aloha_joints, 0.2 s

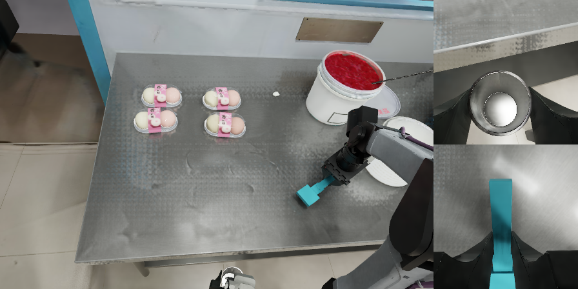R joints -19 104 69 -41 12 40, 329 -435 50, 16 -28 -95, -87 -50 0, 19. L joints -96 132 68 4 -70 -61, 101 -131 -18, 92 -28 -29, -27 -96 5, 59. Camera 15 -6 698, 56 -14 -82, -8 -99 11
[-1.680, 2.307, 1.194, 0.078, -1.224, -1.062, 0.68, -0.331, 1.814, 1.204, -0.716, 0.209, 0.696, 0.22]

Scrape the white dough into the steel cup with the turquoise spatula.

[-1.664, 2.335, 1.167, 0.088, -1.222, -1.045, 0.46, -0.259, 1.774, 1.316, -0.691, 0.279, 0.714, 0.00]
